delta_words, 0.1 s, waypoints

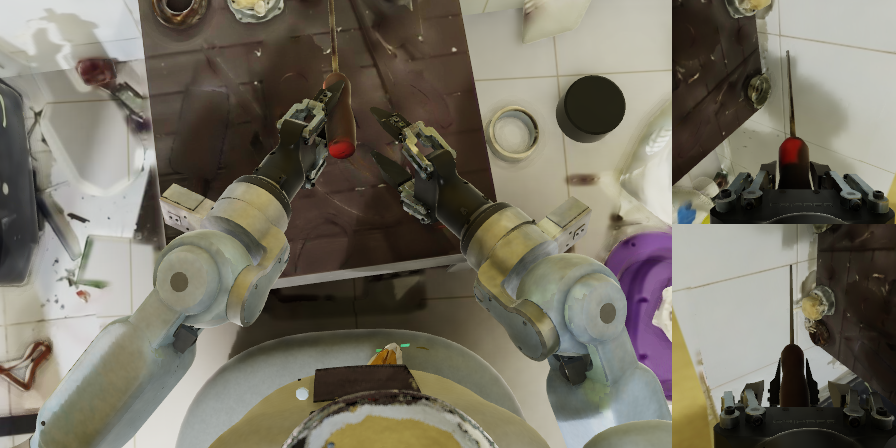R 46 1007 253, -59 45 67, 4 84 -54, 63. L 2 1042 305, 44 48 76, -2 -84 54, 33. Camera 1674, 0 99 15, 100 0 0

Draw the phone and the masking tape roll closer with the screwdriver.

R left 37 tipaway 0 close 10 L up 1 tipaway 0 close 33
